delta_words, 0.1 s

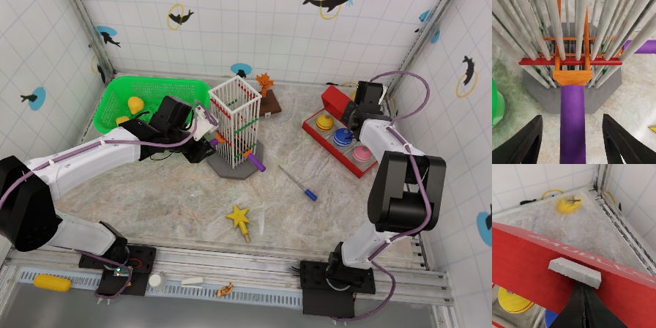R 380 665 597, 38 61 69, 88 -1 -48, 0. L -96 673 471, 50 76 41, 63 0 -77, 46. Camera 829, 2 85 52, 100 -2 0

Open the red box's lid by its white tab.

R right 16 down 6 away 14 tipnear 9 ccw 3 tipleft 5 L close 1
